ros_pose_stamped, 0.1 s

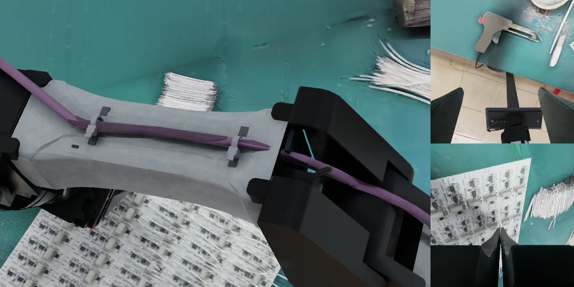R 334 -16 33, 33 -32 -89, 57 -69 45, 0. L 277 353 313, 49 0 -87, -2 -100 -1, 87. Camera 7 34 809, 39 -18 -91, -37 -93 2
right_pose: {position: {x: 0.3342, y: -0.0163, z: 0.0326}, orientation: {x: 0.913, y: 0.335, z: 0.101, w: 0.211}}
right_gripper: {position: 0.0003}
left_pose: {position: {x: 0.2772, y: 0.3534, z: 0.3135}, orientation: {x: -0.968, y: 0.010, z: -0.252, w: 0.003}}
left_gripper: {position: 0.0870}

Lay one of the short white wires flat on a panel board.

right_pose: {position: {x: 0.3331, y: -0.0170, z: 0.0313}, orientation: {x: 0.913, y: 0.336, z: 0.102, w: 0.209}}
right_gripper: {position: 0.0000}
left_pose: {position: {x: 0.2773, y: 0.3534, z: 0.3136}, orientation: {x: -0.968, y: 0.010, z: -0.252, w: 0.003}}
